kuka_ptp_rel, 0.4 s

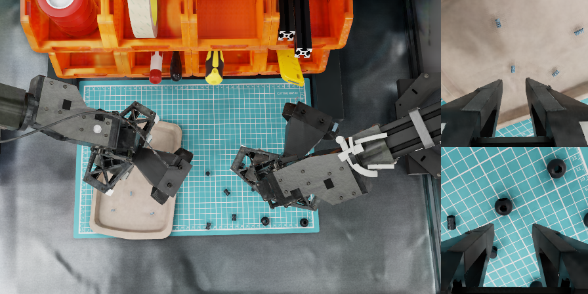R joints 19 17 20 -8 62 142, -91 -126 43, 16 -9 -98, -48 -88 0, 31. L joints -8 10 28 1 53 23, -46 132 42, 0 2 -100, -84 53 1, 17. Camera -176 -5 800, 18 -4 -98, -3 -100 3

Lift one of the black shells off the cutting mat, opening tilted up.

R: PTP_REL {A1 -1.15, A2 2.80, A3 -1.97, A4 -0.26, A5 2.10, A6 4.79}
R: GRIP(28.0)
L: GRIP(16.2)
